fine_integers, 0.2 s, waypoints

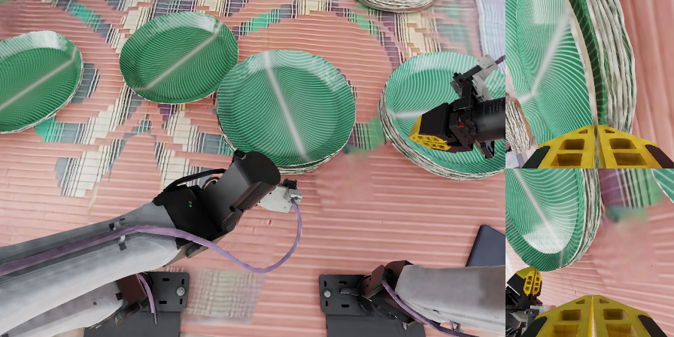R 266 -280 167, 20 56 -81, -27 -76 -59, 0. L 246 -8 76, 69 -31 -65, -60 25 -76, 2. Camera 57 -7 557, 35 2 -94, 1 -100 -2
26637,-28030,16671,-24747,4333,-1377,0,24595,-813,7637,-13769,20949,-9729,152

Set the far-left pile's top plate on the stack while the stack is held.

26626,-28043,16659,-24759,4334,-1370,0,24721,-829,6475,-13878,20638,-9971,0
